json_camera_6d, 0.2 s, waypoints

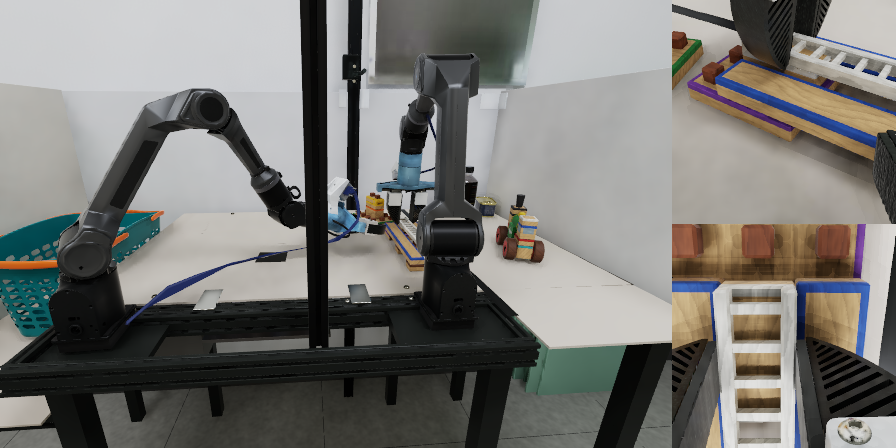R 191 -14 914, -1 92 40, 100 -2 9, 31. L 81 -1 852, 78 10 62, 59 24 -77, 95. Camera 318, 0 -95 -31
{"right": {"position": [0.191, -0.014, 0.914], "rotation": [-0.090, -0.400, 0.912, 0.996, -0.023, 0.089], "gripper": 0.031}, "left": {"position": [0.081, -0.001, 0.852], "rotation": [0.226, -0.965, -0.133, 0.589, 0.245, -0.770], "gripper": 0.095}}

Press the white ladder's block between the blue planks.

{"right": {"position": [0.191, -0.012, 0.914], "rotation": [-0.092, -0.399, 0.912, 0.996, -0.023, 0.090], "gripper": 0.000}, "left": {"position": [0.081, -0.001, 0.852], "rotation": [0.227, -0.965, -0.133, 0.589, 0.245, -0.770], "gripper": 0.096}}
